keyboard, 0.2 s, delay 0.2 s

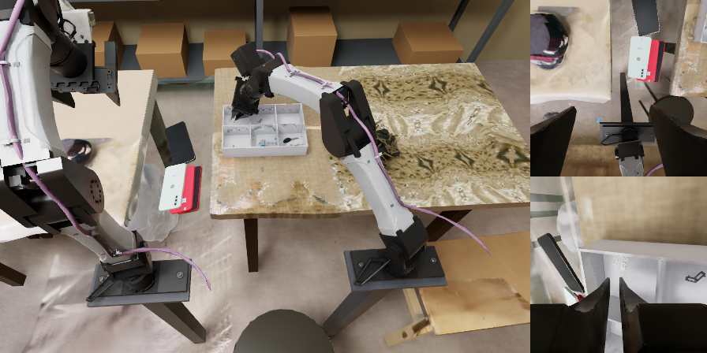R -81 736 713, -39 81 43, 90 43 1, 10. L -340 473 498, -5 88 47, 100 1 8, 87. Camera 777, 1 83 55, 100 -1 0

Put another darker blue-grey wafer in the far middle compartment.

R> d10 r6 s23 k1 q1 l3 z7
